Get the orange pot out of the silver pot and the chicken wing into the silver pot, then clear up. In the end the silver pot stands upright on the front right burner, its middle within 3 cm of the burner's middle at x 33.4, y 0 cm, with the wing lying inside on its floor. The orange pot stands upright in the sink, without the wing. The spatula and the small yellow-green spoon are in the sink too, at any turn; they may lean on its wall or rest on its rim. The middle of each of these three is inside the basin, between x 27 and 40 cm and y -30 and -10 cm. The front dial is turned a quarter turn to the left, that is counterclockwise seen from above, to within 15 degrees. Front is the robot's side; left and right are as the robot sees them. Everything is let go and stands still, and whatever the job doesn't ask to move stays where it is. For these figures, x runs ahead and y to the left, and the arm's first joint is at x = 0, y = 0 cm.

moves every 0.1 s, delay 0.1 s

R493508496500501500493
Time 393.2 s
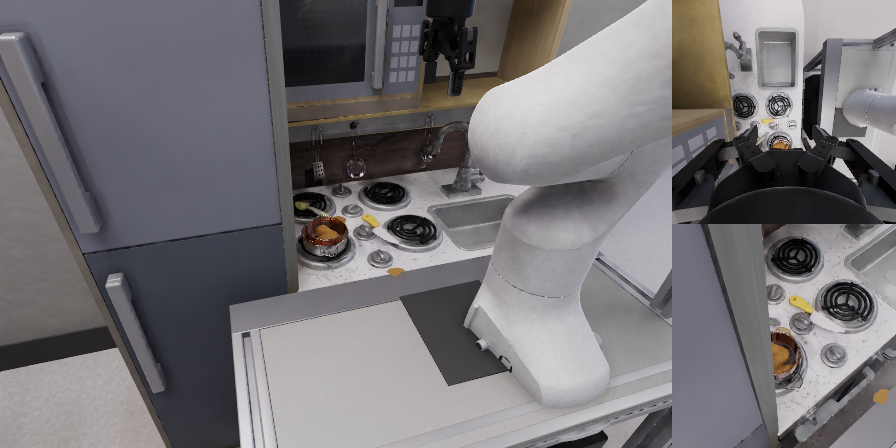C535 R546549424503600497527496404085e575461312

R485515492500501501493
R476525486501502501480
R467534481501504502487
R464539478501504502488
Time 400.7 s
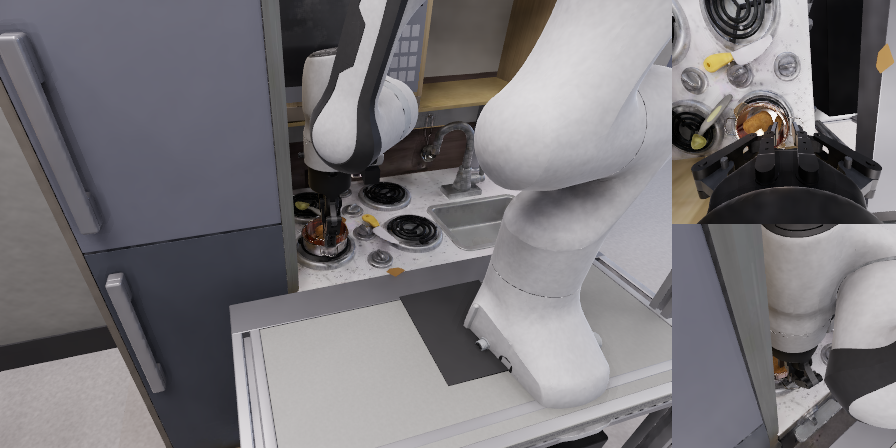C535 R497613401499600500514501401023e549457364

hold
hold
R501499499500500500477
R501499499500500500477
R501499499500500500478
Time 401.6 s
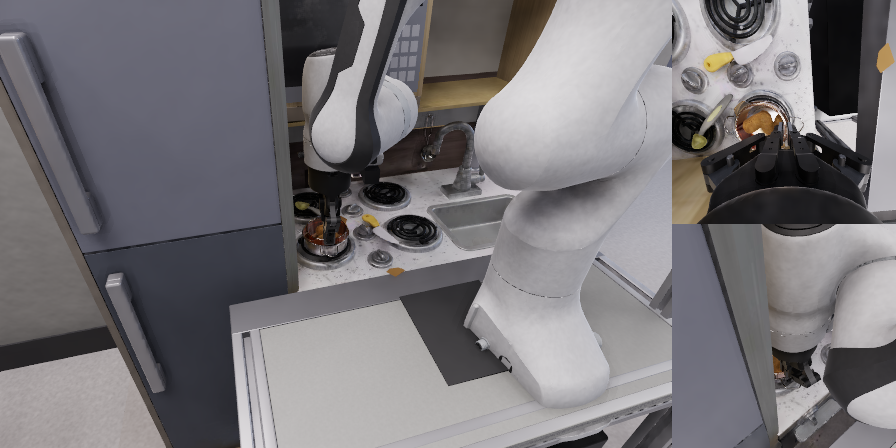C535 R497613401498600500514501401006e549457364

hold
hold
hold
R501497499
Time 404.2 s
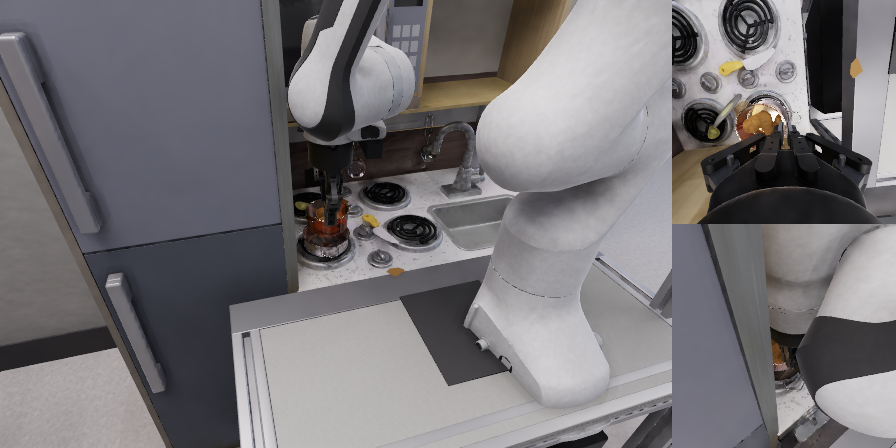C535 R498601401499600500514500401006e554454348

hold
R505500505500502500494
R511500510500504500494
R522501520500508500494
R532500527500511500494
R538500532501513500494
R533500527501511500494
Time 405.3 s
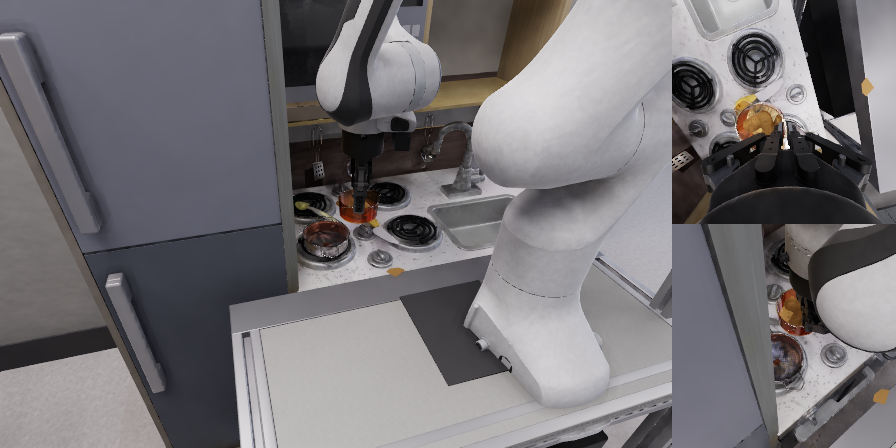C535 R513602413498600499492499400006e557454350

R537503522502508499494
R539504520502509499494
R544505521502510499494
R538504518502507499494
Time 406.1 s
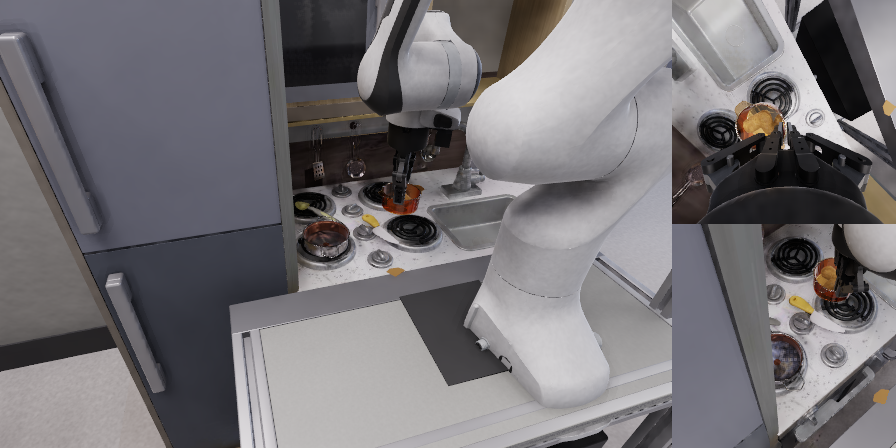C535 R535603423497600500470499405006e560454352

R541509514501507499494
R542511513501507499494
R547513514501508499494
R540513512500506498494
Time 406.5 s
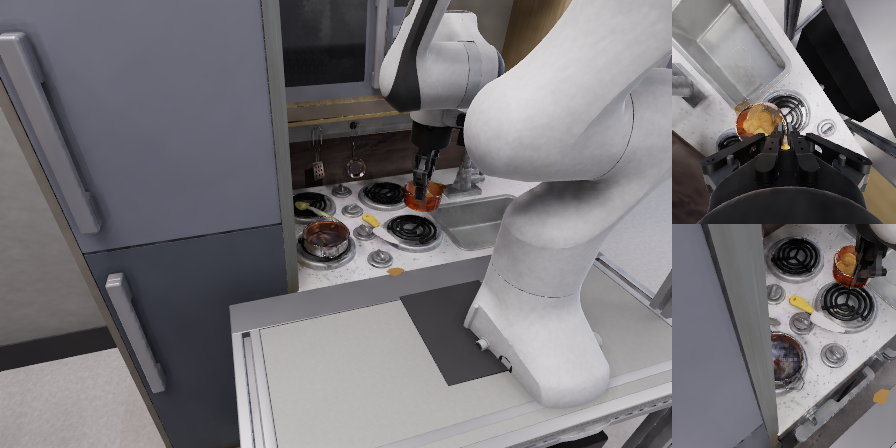C535 R546603426497600501460500408006e562454353

R541515512499507498494
R542516513499507498494
R547517515499509499494
R540516515499507499494
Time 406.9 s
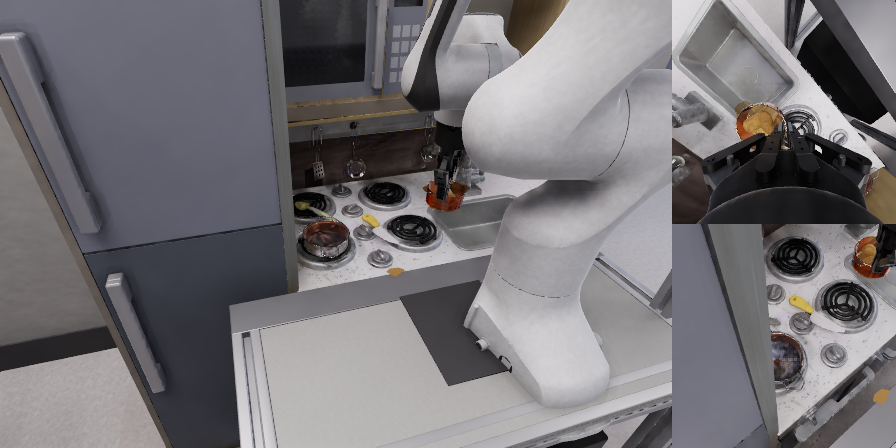C535 R558604428498600502452500412006e564454355

R541517517499507499494
R543517519499507499494
R548518520499508499494
R541518518499506499494
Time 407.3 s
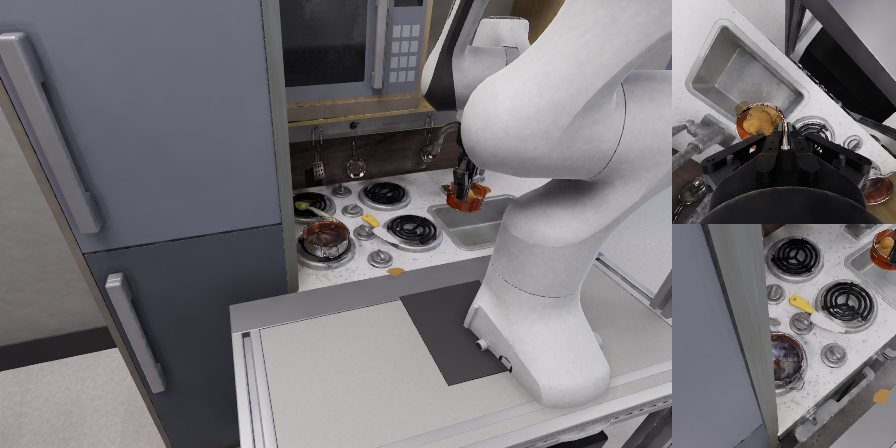C535 R569606430498600502443500418006e566454359

R542522517499507498494
R543526517499508498494
R546529518498509498494
R545538517498511499494
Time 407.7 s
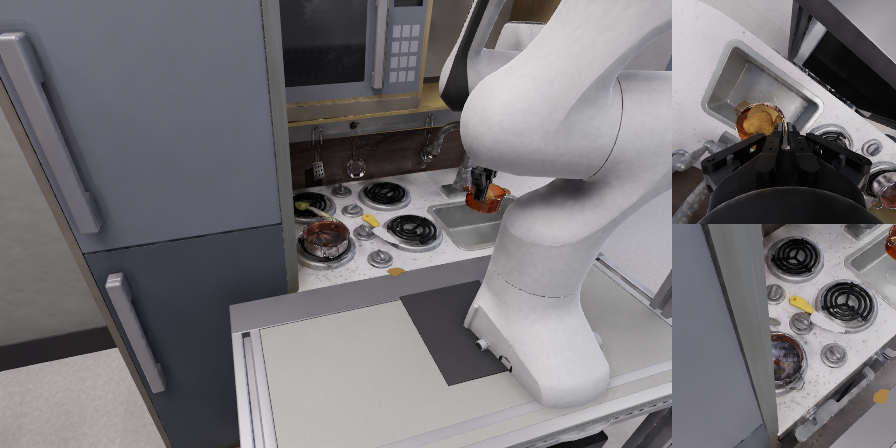C535 R580608433498600503435501424006e569456365

R542546517498511499494
R534549515498510499494
R524551513498507500494
R516549511498505500494
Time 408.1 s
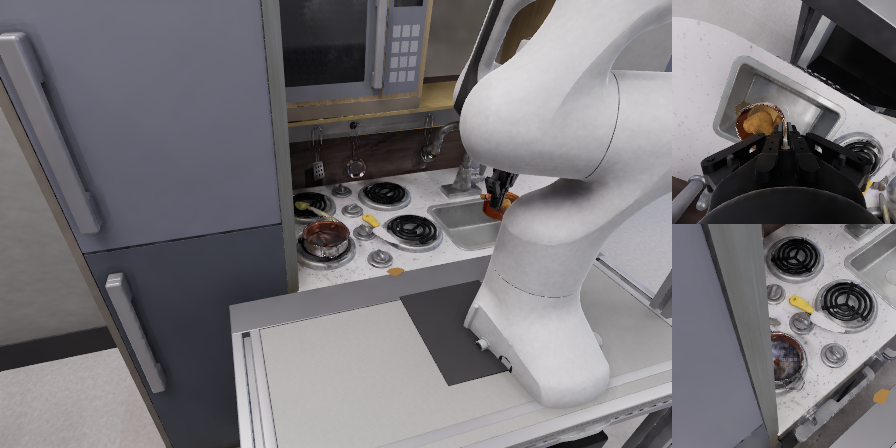C535 R591616436499600502426501432006e573459376

R510544510499504500494
R507538509
R504529509
R503526508
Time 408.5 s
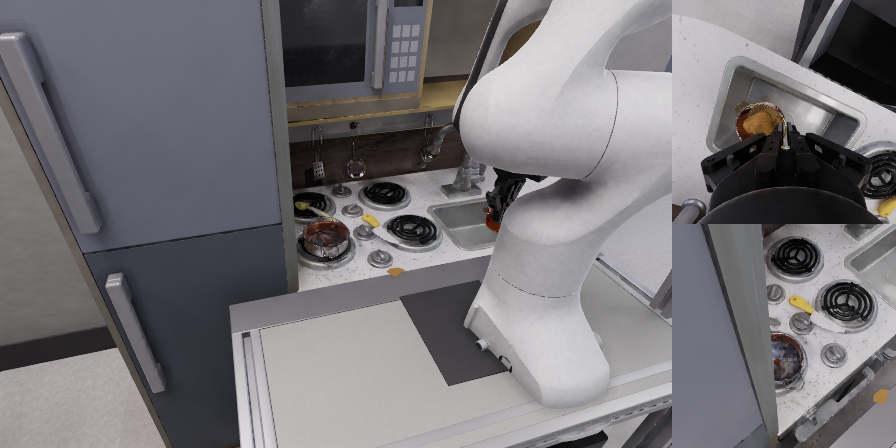C535 R594625437500600501424501436006e576465387

R503523508
R502523507
R502524506
R502524506500501501494
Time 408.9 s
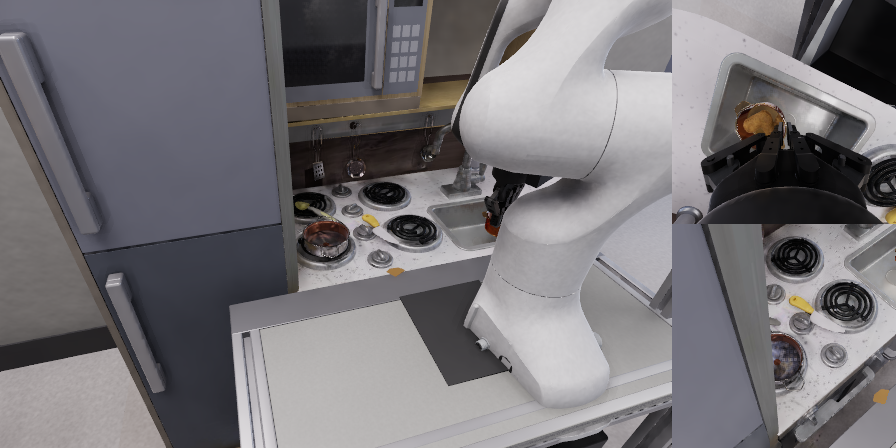C535 R594628437500600501423501436006e577467390

R502524506
R502524507
R502521507
R501518507
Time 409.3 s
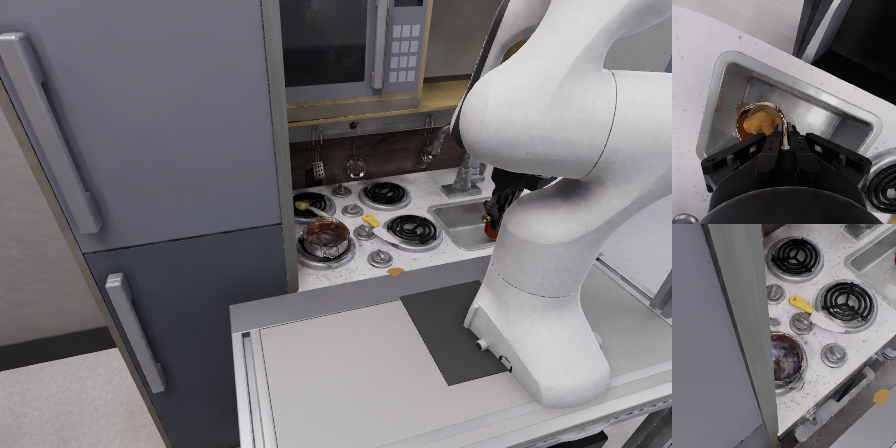C535 R594630437500600501423501437006e578469392

R501516506500500501516
R501515506500499501516
R501514506500499501516
R501514506500499501506
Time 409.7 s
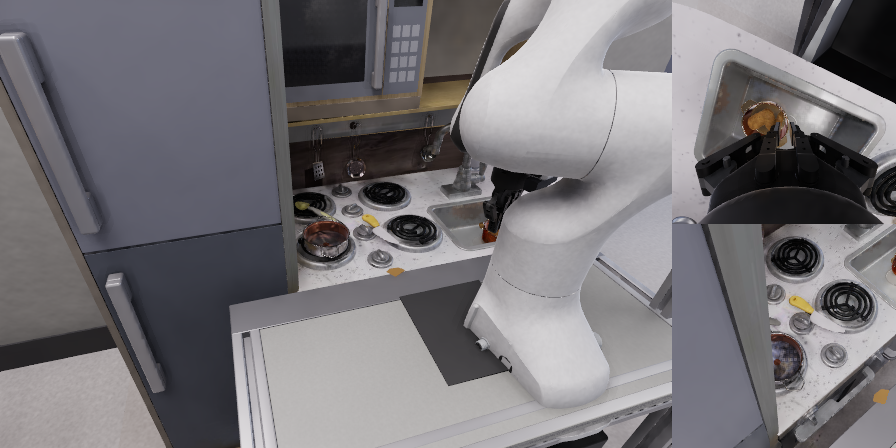C535 R594631437500600501423501437019e579470394

R501514504
R501512502
R501509500
R500504499
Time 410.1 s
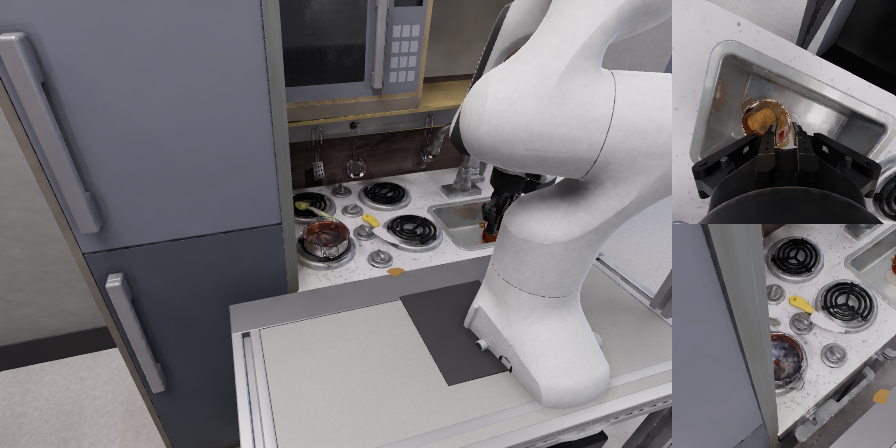C535 R594633439499600501423500436022e580472396

R500500500
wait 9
R500495499
R500489499
R490475497500501500505
R481462495501501501505
R462451492502503502515
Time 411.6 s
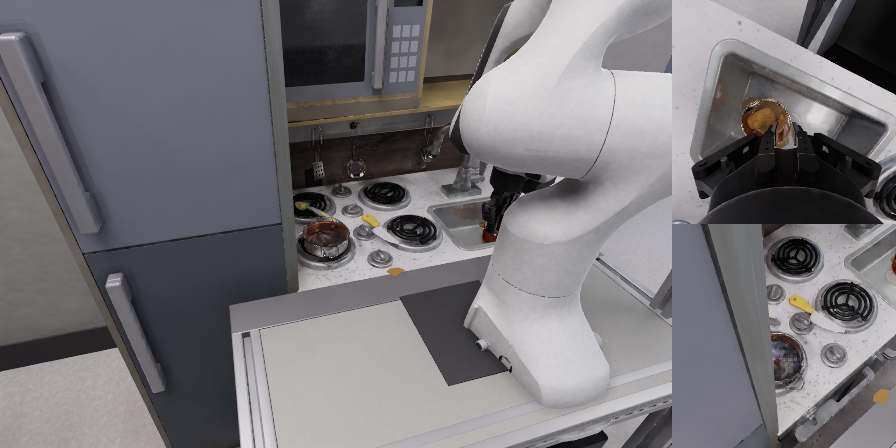C535 R594633439499600501423500436025e579471395

R446443487502505502511
R438449483503506502510
R438457480503506501500
R443466480503506501500
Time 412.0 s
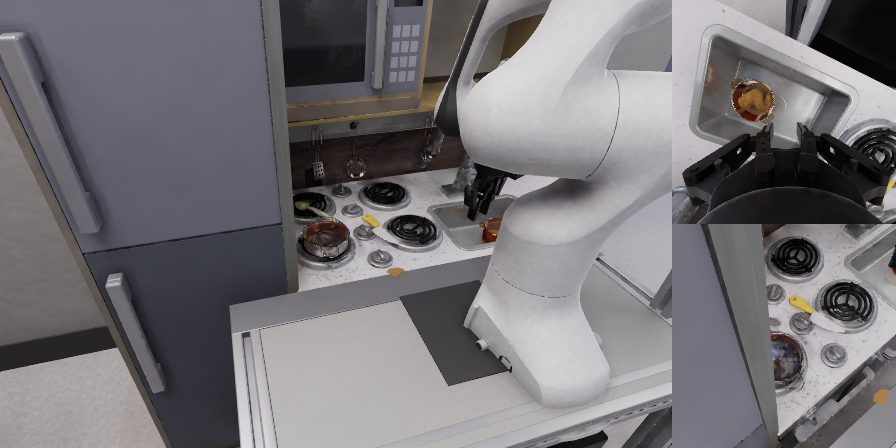C535 R581623440497600504422500438038e572464386

R462476481502506501500
R464481484502506501500
R463484487503507501500
R457485489504507500500
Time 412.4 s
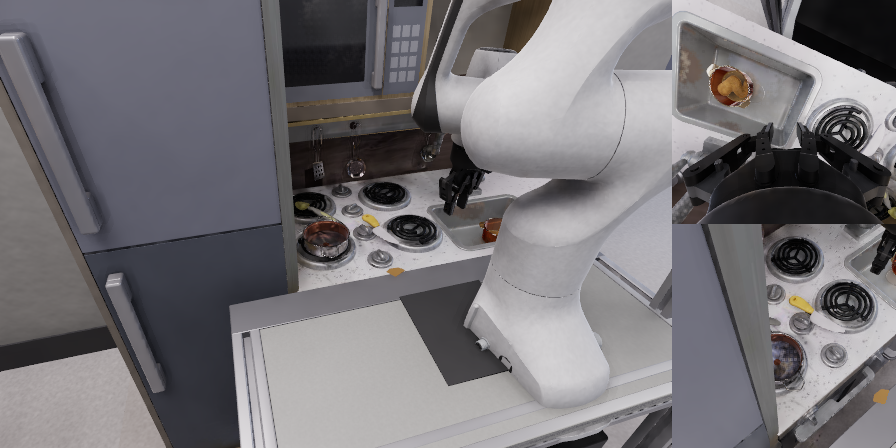C535 R567618438496600505420500440038e566460380

R465486490504506500500
R463486489505506500500
R463485490505506500500
R458485490506507501500
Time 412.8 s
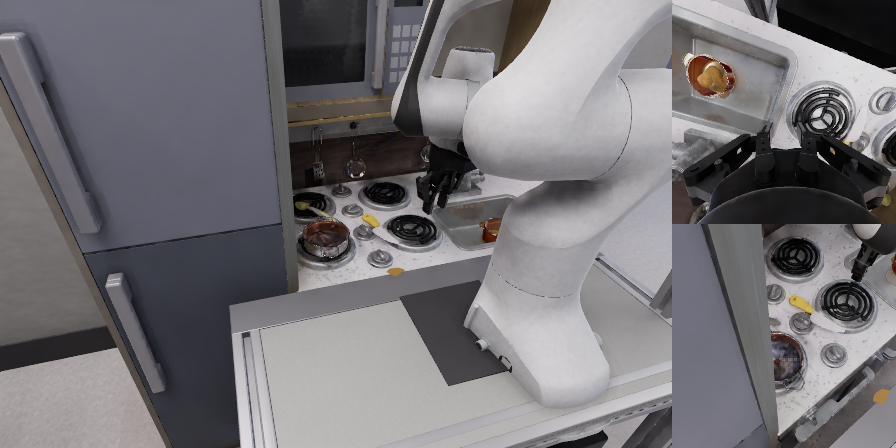C535 R555617437496600507417501444038e562460379

R468485490505505501500
R467486490505505501500
R466486491505505502500
R460485491506506503500
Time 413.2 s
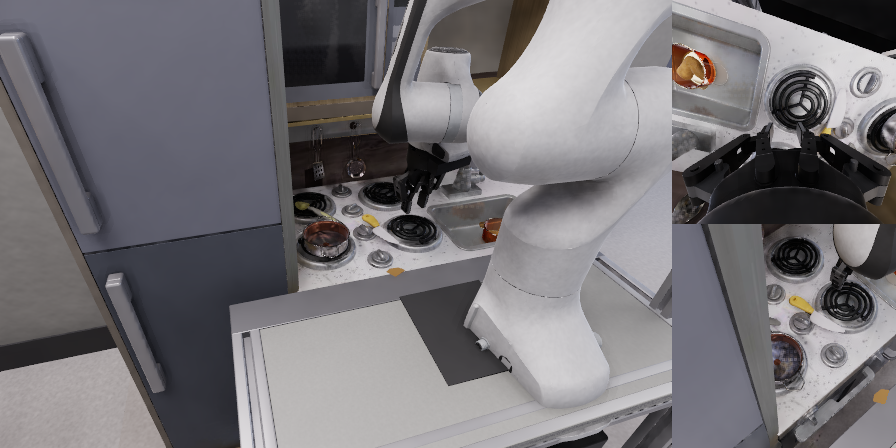C535 R543617437495599511415502448038e557460378

R469486491505505503500
R468489491505505503500
R470491492505506504500
R470493493505506504500
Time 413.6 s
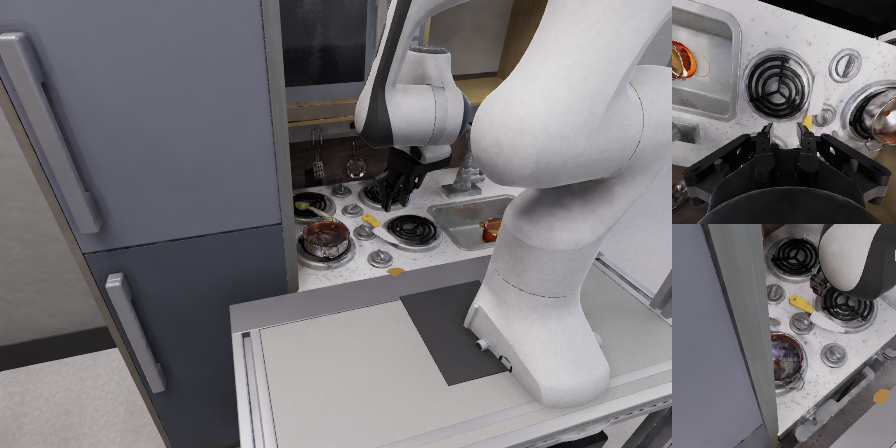C535 R532615436493599515413501450038e554460377

R472495493505506504500
R478497494504505503500
R486499495503504502500
R491503496502504501500
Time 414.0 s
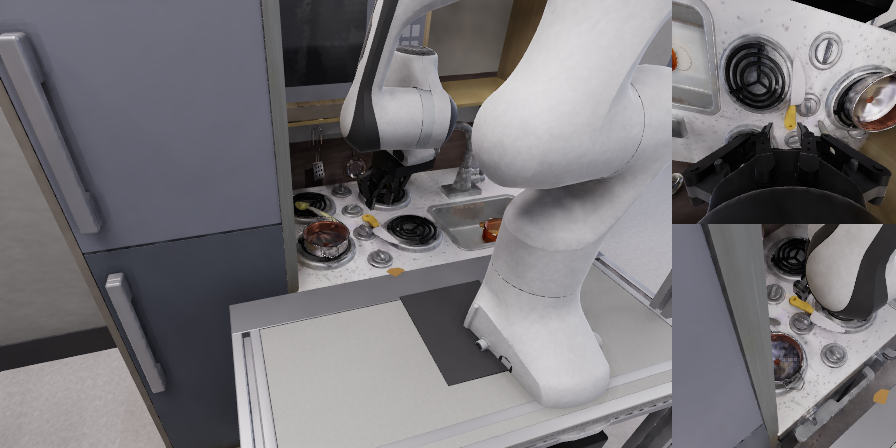C535 R524614436490598519412500453038e552460376

R494506498501504501500
R495507499501503501500
R495508501501503501500
R494508502501503501500
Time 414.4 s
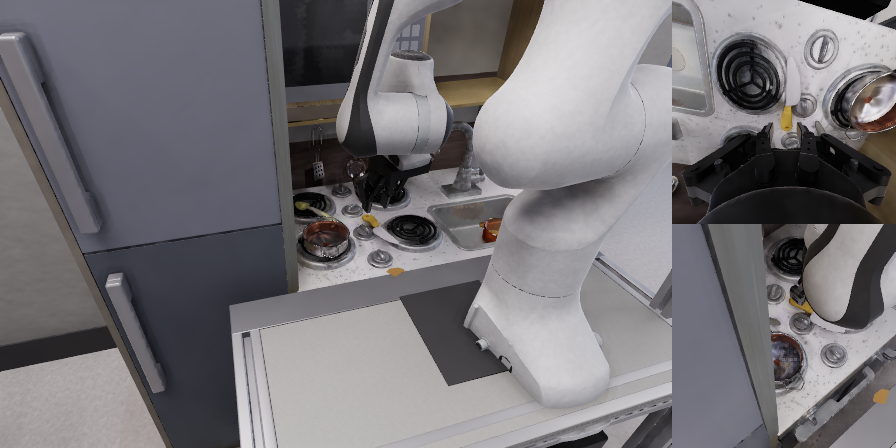C535 R522616435490598519411500454038e550461378

R493508502501503501500
R493507502502503502500
R494504501502503502500
R496501500501503501500
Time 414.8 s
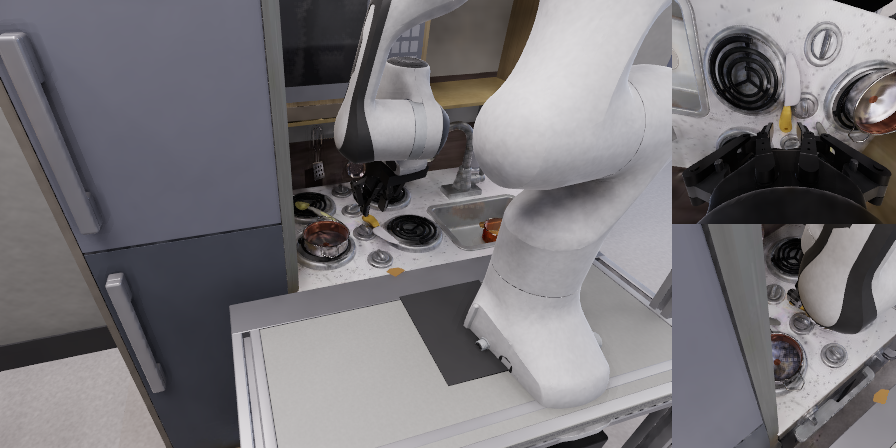C535 R521618436490598520411500454038e549463381

R498499500501503501500
R498497501501503501500
R499497501501503501500
R499497500
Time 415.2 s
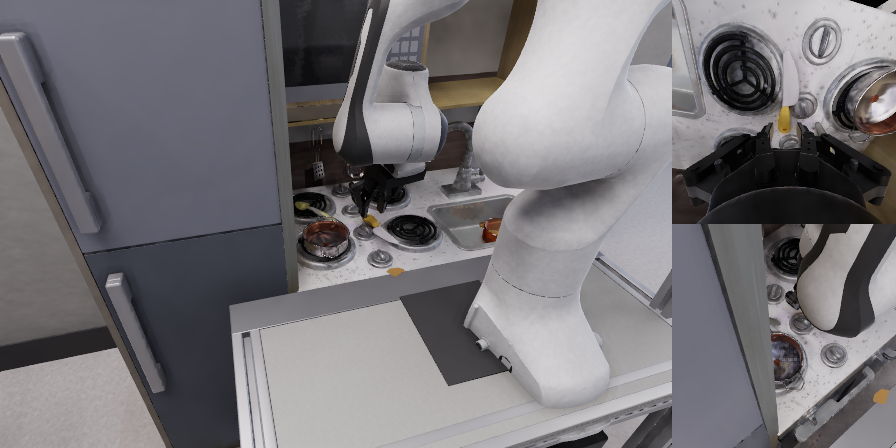C535 R521619436490598520411500455038e548464383

R499497500
R499498499
R499498498
R499498498
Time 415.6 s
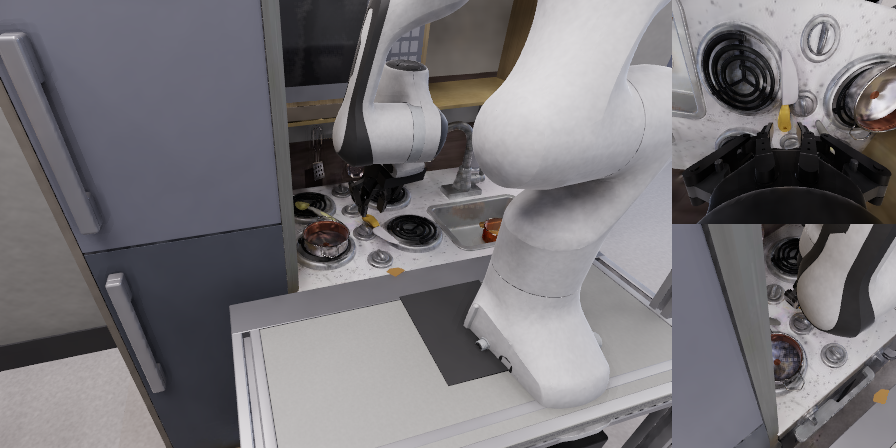C535 R521619436490597520410500457038e548464383

R499498498
R500498498
R501498498
R501498499
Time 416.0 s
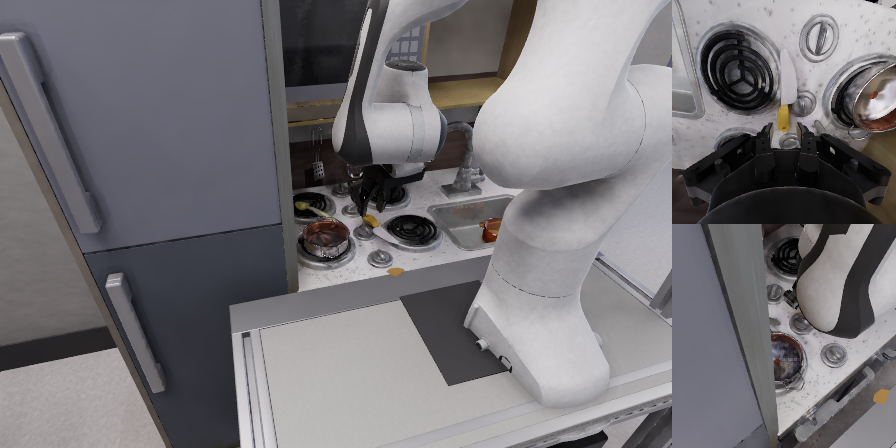C535 R520619436490597521410500457038e548464383

R501498499
R501503500
R501507501
R501510501
R501513502
R501515501
R501517502
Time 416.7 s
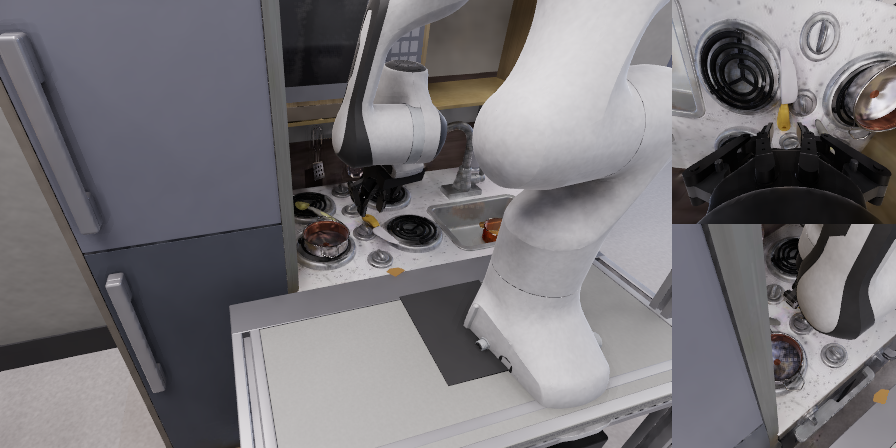C535 R520619436490597521410500457038e548464383

R500518503
R499518504
R499516505
R498513506
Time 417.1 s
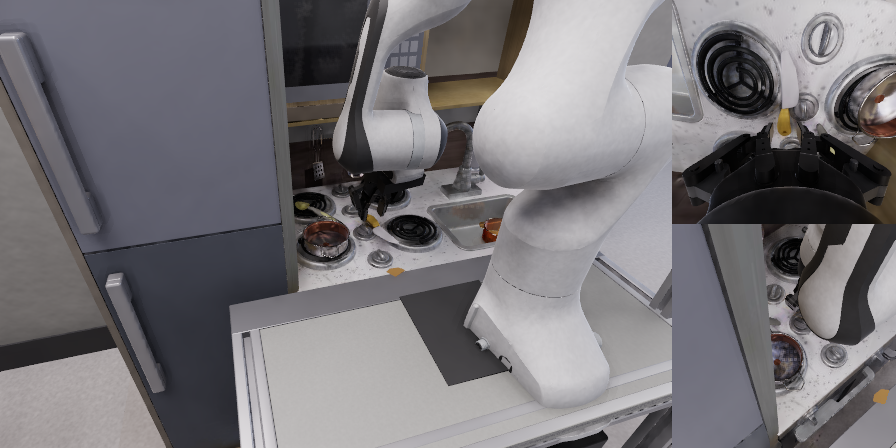C535 R521621435490597521410500457038e547466385

R498511507
R498509507
R498509507
R498509506
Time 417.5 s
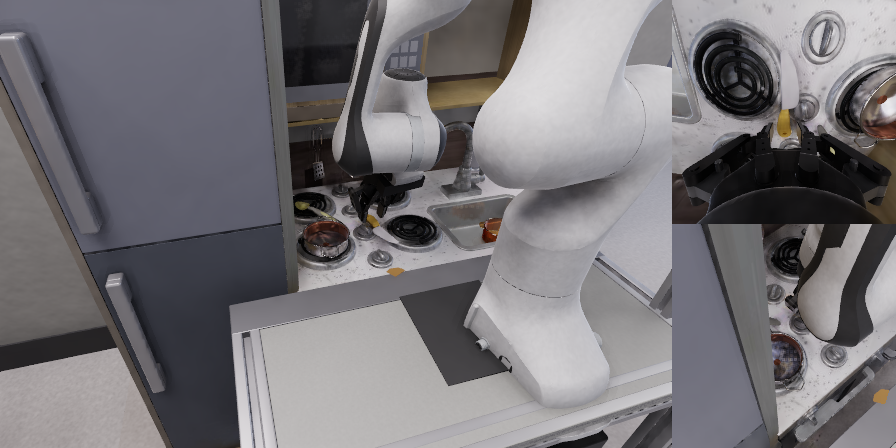C535 R521622436490597521410500457038e546467387

R499509505
R499507504
R499505502
hold
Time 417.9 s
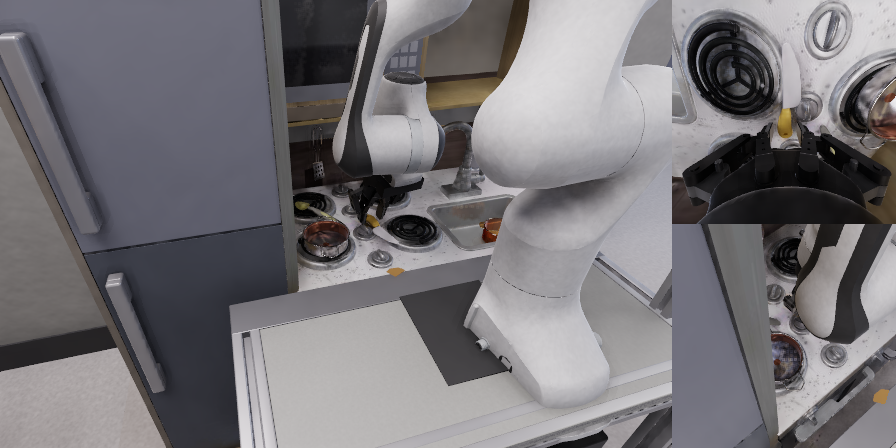C535 R521624437490597521410500457038e546468389

hold
R500499498
R501498498
R501498498
R501498498
R501498498
R501498498
R501498498
R501498498
R501498498500500500462
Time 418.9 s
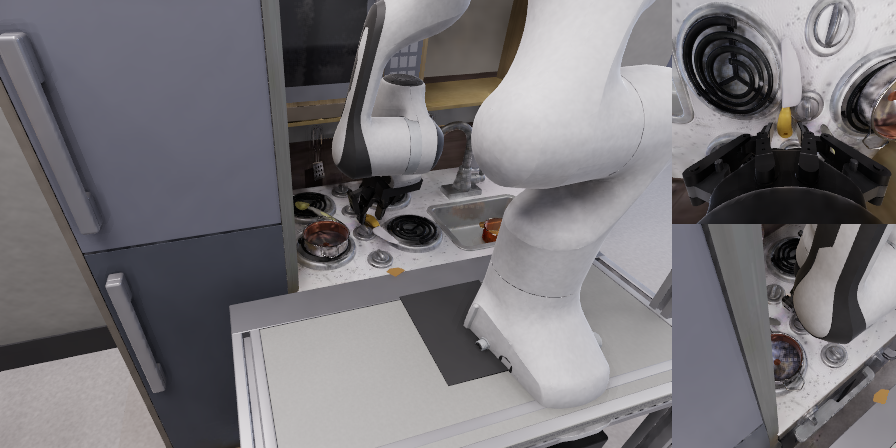C535 R520625438490597521410500457038e546469390

R501498498500500500462
R501498498500500500464
R501498499500500500475
R501498499500501500475
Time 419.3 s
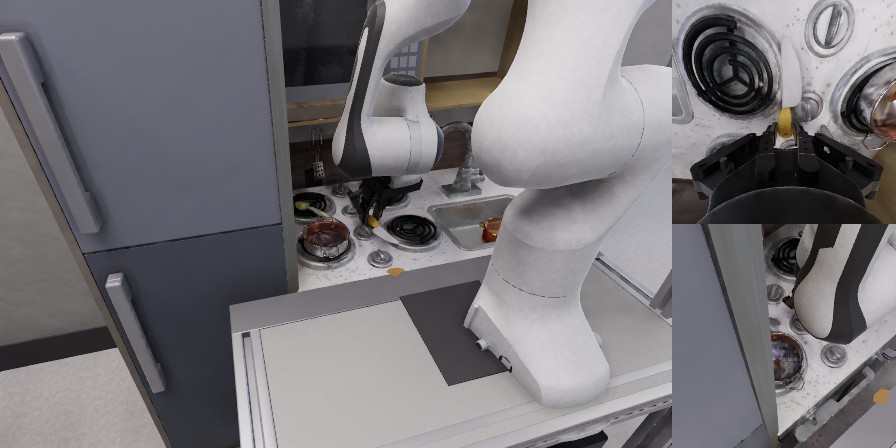C535 R520625437490597521410500456025e546469390

R501498499500501500475
R501498499
R501498499
R500498499
hold
R501494499
R501490498
R502481496
R502472495
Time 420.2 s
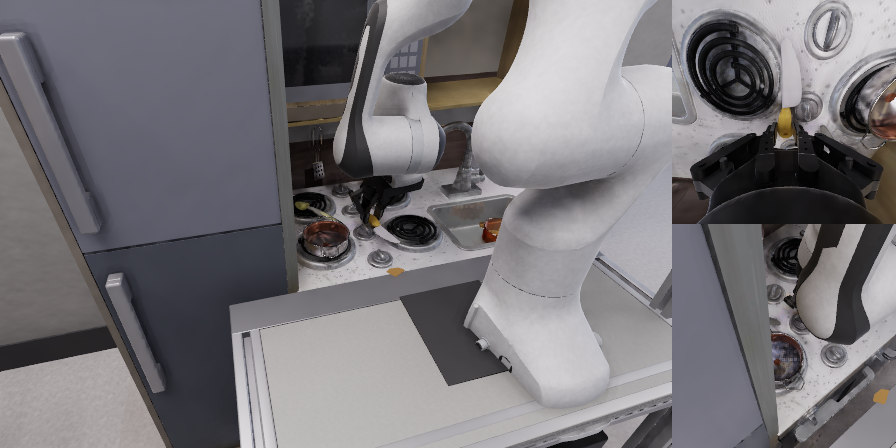C535 R521624437490597521410500457025e547468388

R501471495
R501471495
R500480496
R501489498
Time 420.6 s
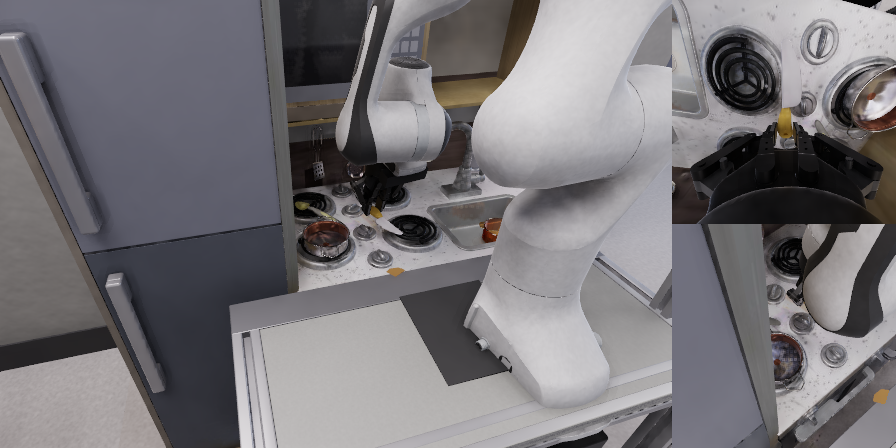C535 R521617435489597521410500456025e549463381

R501496500
hold
R500501502
R500501503
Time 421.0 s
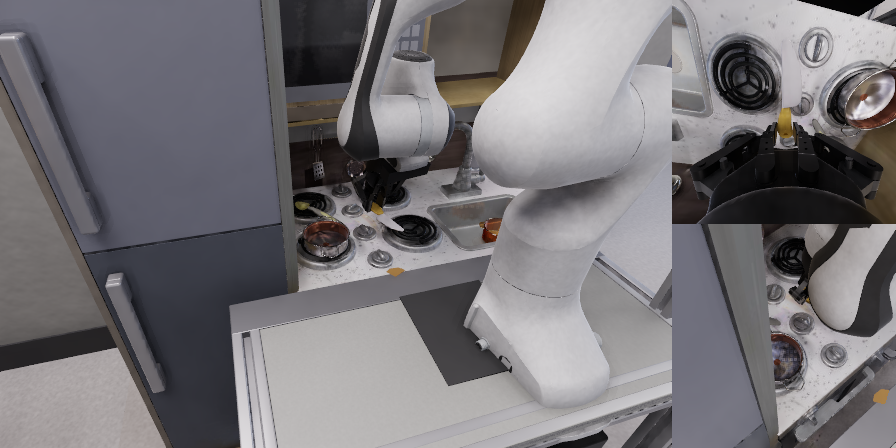C535 R522615434489597521410500456025e550461377

R499500503
R498500504
R498500505
R498500505
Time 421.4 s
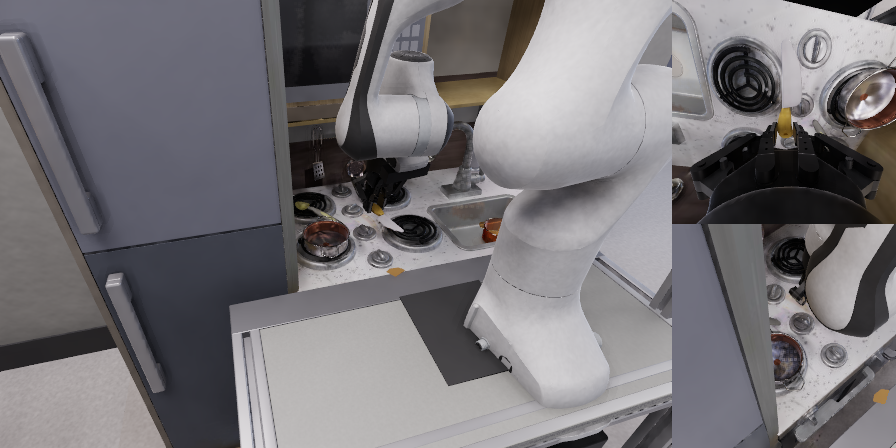C535 R522615434490597521409500458025e550461377

R499500503
hold
hold
hold
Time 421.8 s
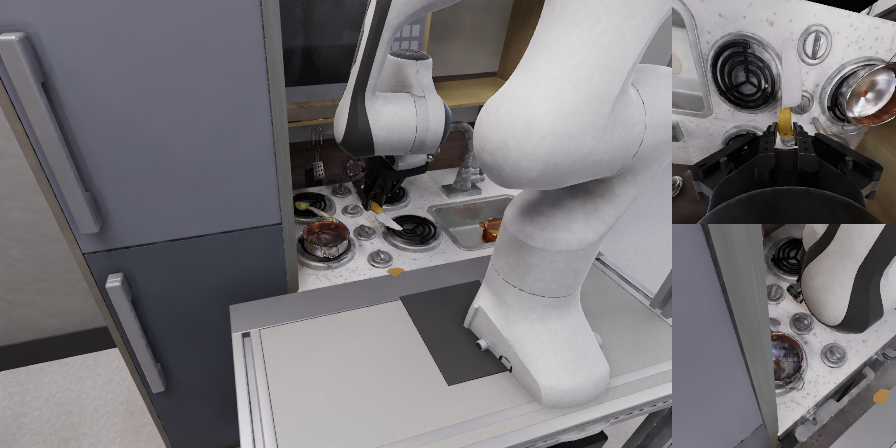C535 R521614435490597521409499458025e550461377

hold
R509501501500498499490
R517501502500496499490
R531501503500493498490
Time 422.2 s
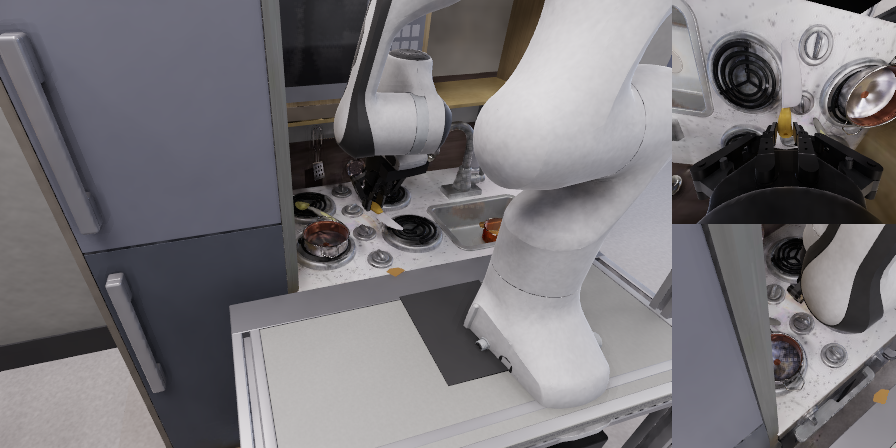C535 R522614435490597521410500456025e550461377

R543501504500491497490
R550501502500489496490
R540500499500491497490
R538498497500491497490
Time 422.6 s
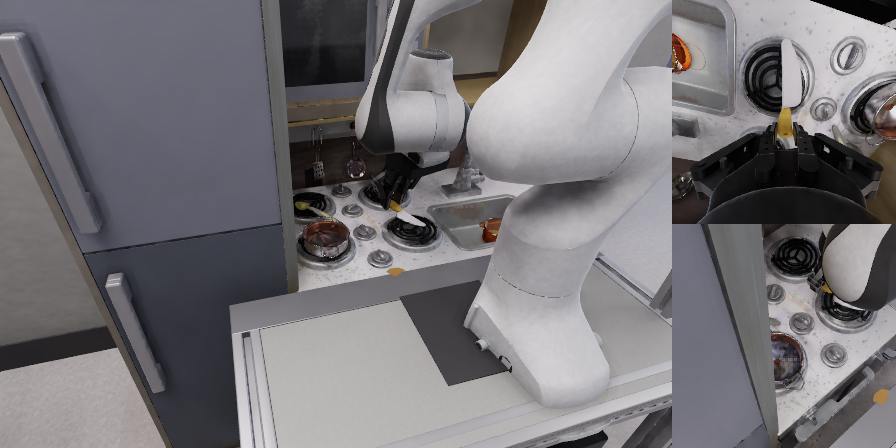C535 R534615438492598520414503450025e556461379

R536497496501489497490
R541496497501488497490
R534495496501490497490
R537495497501490497490
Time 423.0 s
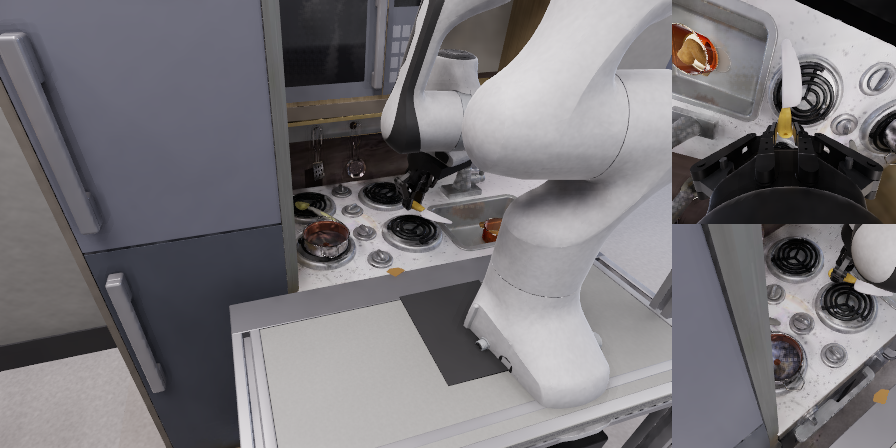C535 R546616440493598520419506442025e562461380

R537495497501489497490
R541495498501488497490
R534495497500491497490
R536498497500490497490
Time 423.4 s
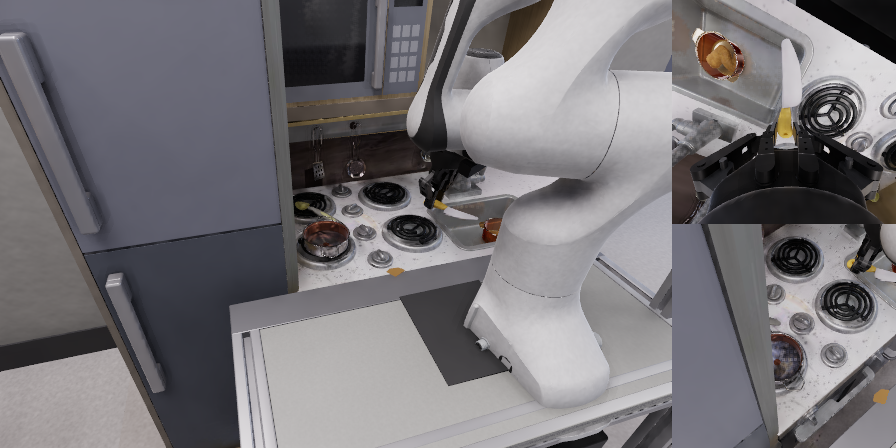C535 R558616441494598519425509435025e568461380

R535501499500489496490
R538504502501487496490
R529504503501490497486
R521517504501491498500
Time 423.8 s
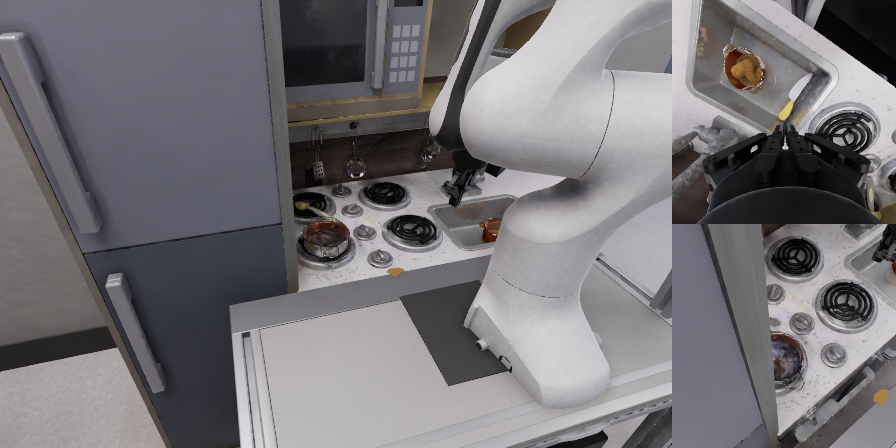C535 R570616441497598519432512428002e573461380

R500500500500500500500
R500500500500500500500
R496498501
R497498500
